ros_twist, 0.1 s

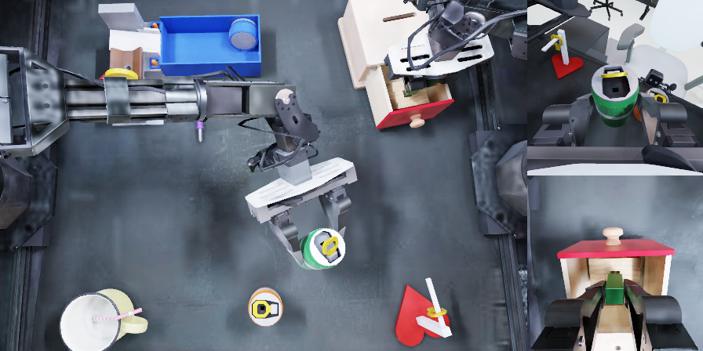R 159 -258 92, -1 0 -100, -16 99 0, 17. L -108 -74 154, -81 -24 -53, -40 90 20, 53. Camera -108 3 744, 18 0 -98, -2 -100 0

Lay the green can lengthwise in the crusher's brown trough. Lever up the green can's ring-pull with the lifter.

right_twist: {linear: {x: 0.004, y: 0.002, z: -0.028}, angular: {x: -0.05, y: 0.09, z: 0.04}}
right_gripper: {position: 0.000}
left_twist: {linear: {x: 0.000, y: 0.000, z: 0.000}, angular: {x: 0.00, y: 0.00, z: 0.00}}
left_gripper: {position: 0.012}
